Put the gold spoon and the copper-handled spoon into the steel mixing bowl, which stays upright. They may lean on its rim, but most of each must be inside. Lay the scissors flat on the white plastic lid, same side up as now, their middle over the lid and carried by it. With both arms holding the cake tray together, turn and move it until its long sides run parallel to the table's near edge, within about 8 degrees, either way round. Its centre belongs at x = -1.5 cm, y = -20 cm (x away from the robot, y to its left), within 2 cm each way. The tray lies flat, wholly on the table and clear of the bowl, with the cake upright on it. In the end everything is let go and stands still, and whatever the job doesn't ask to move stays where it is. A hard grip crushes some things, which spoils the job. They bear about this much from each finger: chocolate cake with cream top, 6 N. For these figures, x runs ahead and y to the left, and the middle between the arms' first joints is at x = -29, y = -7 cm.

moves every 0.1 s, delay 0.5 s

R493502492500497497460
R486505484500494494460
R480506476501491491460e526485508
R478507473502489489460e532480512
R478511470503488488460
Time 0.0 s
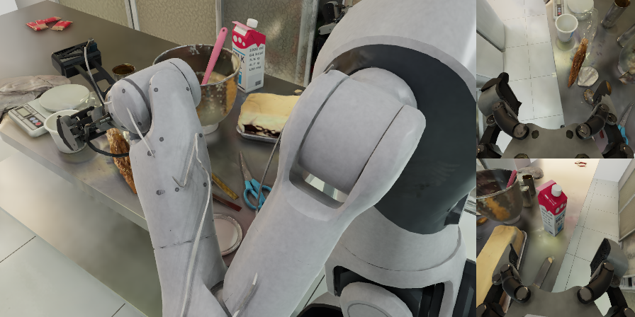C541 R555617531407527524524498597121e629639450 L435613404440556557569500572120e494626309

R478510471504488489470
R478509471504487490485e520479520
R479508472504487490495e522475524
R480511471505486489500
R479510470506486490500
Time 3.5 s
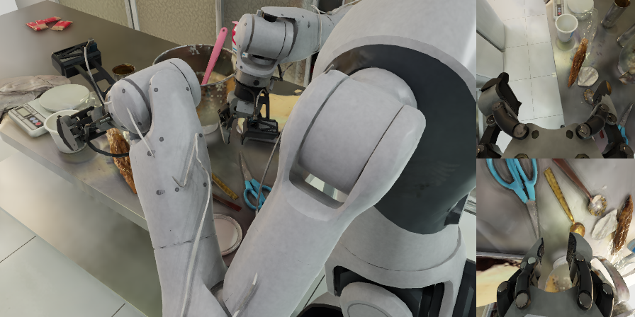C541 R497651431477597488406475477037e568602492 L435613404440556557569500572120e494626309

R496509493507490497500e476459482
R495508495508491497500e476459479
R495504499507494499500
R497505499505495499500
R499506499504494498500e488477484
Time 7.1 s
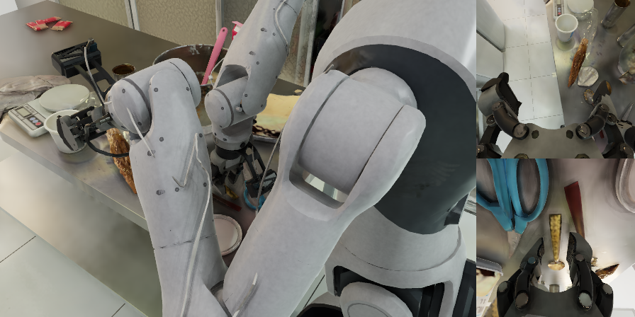C541 R493671420490599510423499436037e536557461 L435613404440556557569500572120e494626309

R500499500
hold
R500500500500500500463
R500500500500500500463
R500500500500500500475
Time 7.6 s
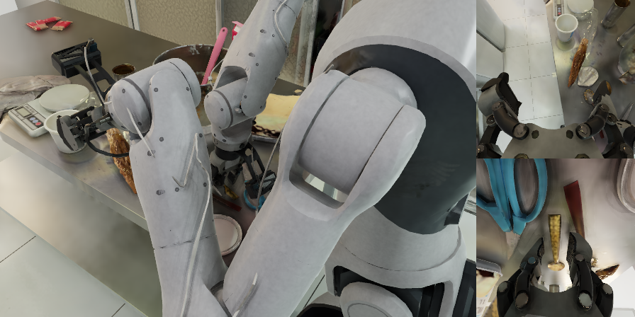C541 R492672420490599510423499436037e535557461 L435613404440556557569500572120e494626309

R500500500500500500487
R500500500500500500487
R500500500500500500487
R501488500499503501490
R502477499499505501490
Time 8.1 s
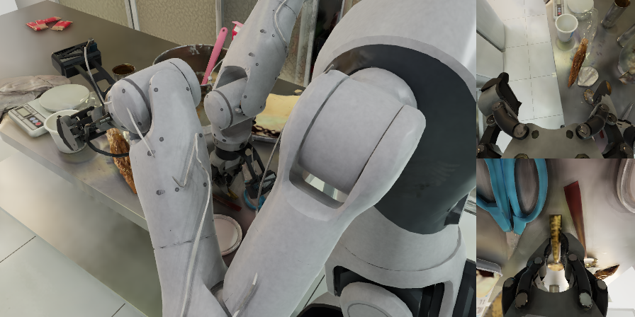C541 R492672420490599510423499436014e536556461 L435613404440556557569500572120e494626309

R502464498497511502490
R504457496495516503490
R505453496495518504490
R506452496496518504490
R506451497496518504490
R505450498496517504490e525472511
R504449501496518504490e527476513
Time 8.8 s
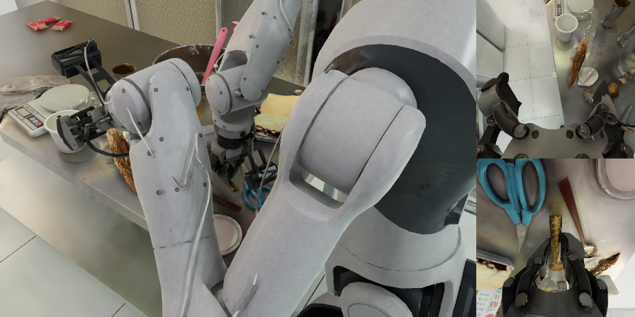C541 R494660419490599507414495449014e540548463 L435613404440556557569500572120e494626309

R504449502495518504490
R499448509495518505490
R495447515495518506490
R488450526494517506490e531492525
R483454533492516506490e529502530
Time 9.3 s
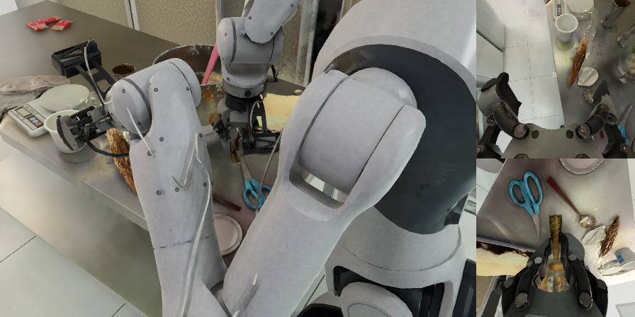C541 R498636417487599503403488481014e551533466 L435613404440556557569500572120e494626309

R487473522494510504490
R495490509498504502490
hold
hold
hold
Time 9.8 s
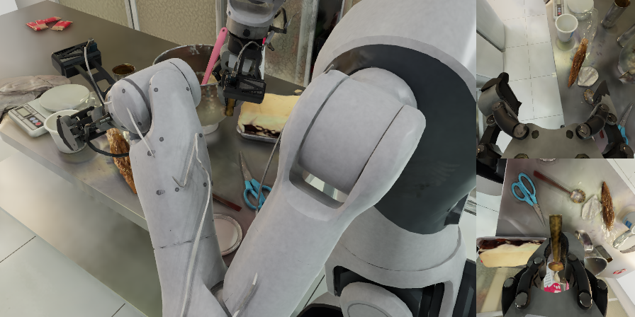C541 R495612426479598497403480513014e564525473 L435613404440556557569500572120e494626309

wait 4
R495496507498501501490
R490491515496503502490
R484489523493505503490
R482491526492506504490
R481495529491507504490
R482497529490507503490e507523524
R483502530488508503490e507528526
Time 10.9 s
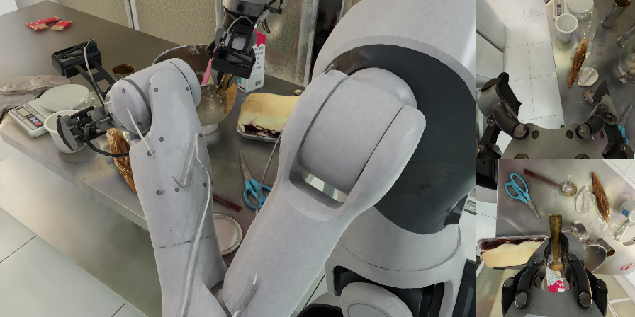C541 R492608430476597494404477519014e569527479 L435613404440556557569500572120e494626309

R484505529487509502490
R487510528485510501490
R489513528484510501490
R493519528484510502490
R495522527485510502490
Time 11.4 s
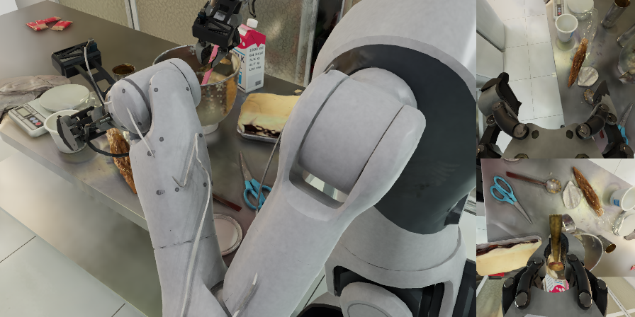C541 R483605444468593482409475532014e573535488 L435613404440556557569500572120e494626309

R498526525486508502490
R499528523488507502490e514536517
R501519514493504501490e509525511
R500517509494502501490
R498516508494501503490
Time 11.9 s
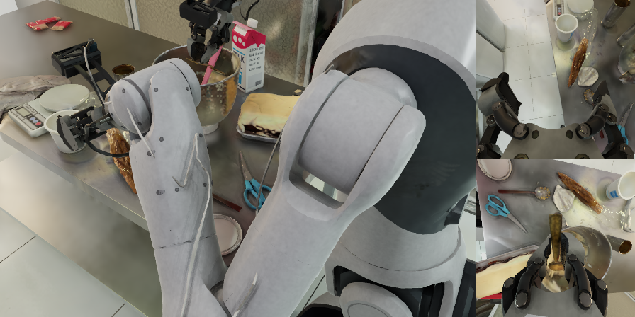C541 R478611456461585464416483552014e578547498 L435613404440556557569500572120e494626309

R500520511494502502490
R501513506496501501490
R500511503
R498511502498499501490
R498511502
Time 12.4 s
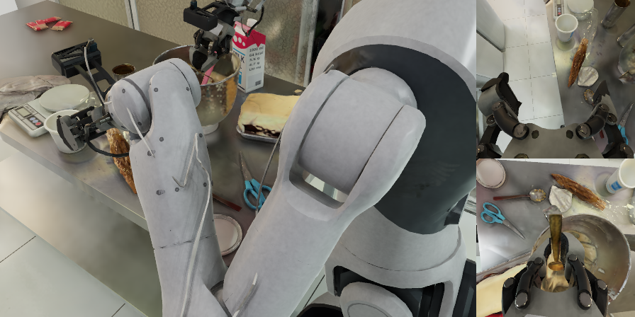C541 R477620463455578456420487559014e582558503 L435613404440556557569500572120e494626309

R499510502498499501490
R499508501
R499508502
R498507501499500501490
R498507500
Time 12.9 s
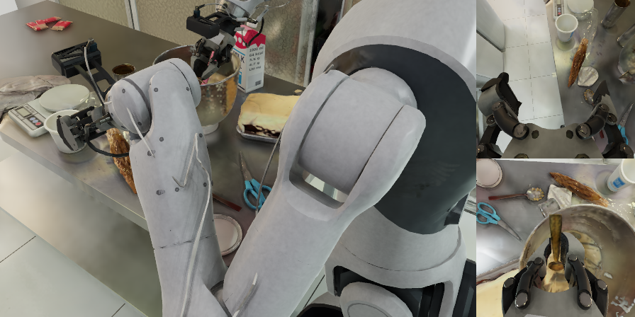C541 R477626466454575452420489559014e583563504 L435613404440556557569500572120e494626309

R499505500
R499502501
hold
hold
hold
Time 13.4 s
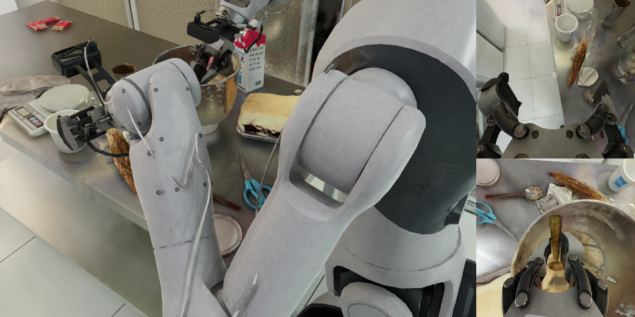C541 R477630466453573451420488559014e583565504 L435613404440556557569500572120e494626309

hold
R500500500499499500523
R500500500499499500523
R504490505501499500519
R508481508502499501505
R508470503508495504500
R508466495513491506500
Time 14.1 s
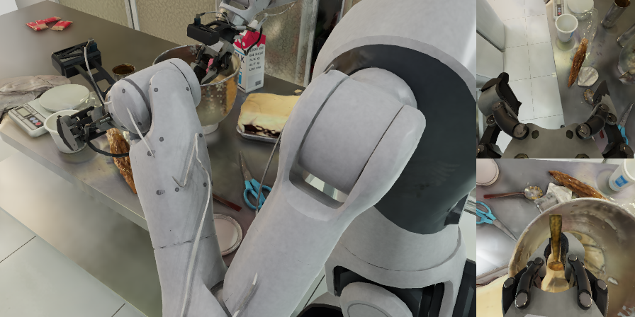C541 R477630466453573450420489558016e583565505 L435613404440556557569500572120e494626309

R506470479514487506500
R505478472513486505500
R505492465512484503500
R504500464512483502500
R504508464511483501500
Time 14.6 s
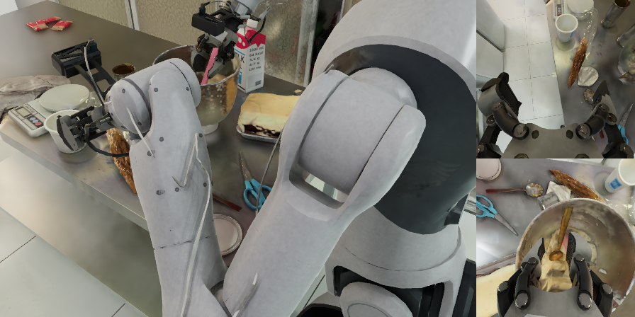C541 R479621467453576455417480551035e585561504 L435613404440556557569500572120e494626309

R504511465511484501500
R505516466510484501500
R506520467510483500500
R506522469510483500500
R506523469510484500500
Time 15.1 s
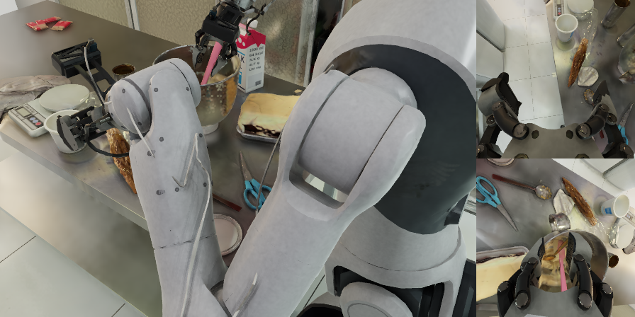C541 R481617452459583461409466522035e581556502 L435613404440556557569500572120e494626309

R506525470510484500500
R506526471510483499500
R507526472509483499500
R506527474509484499500e473493480
R506528475510484499500e472489476
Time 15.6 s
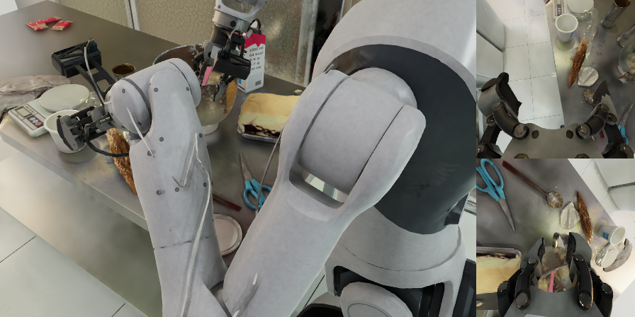C541 R482626437467589467408462490035e570556497 L435613404440556557569500572120e494626309

R505528479512483499500
R504527479512483499500
R505529480511483498500e472496469
R505529481511484497500e473493465
R503527487513485498500
